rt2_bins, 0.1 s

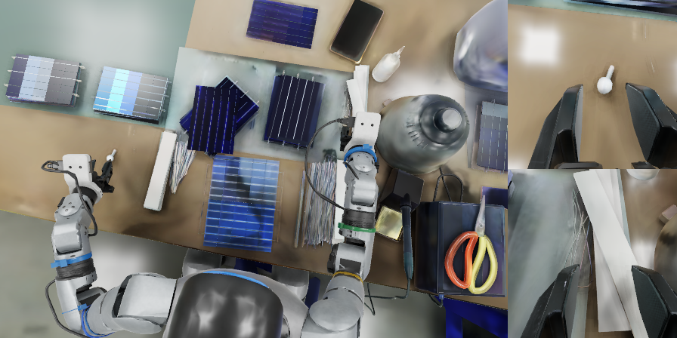R 412 -195 31, 78 -1 -63, 5 -100 7, 40. L 210 369 50, 74 14 -66, 19 -98 0, 32. Camera 141 1 864, 15 3 -99, 19 -98 0

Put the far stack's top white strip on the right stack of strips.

0 126 127 129 127 128 129 127 128 128 128 128 128 128 153
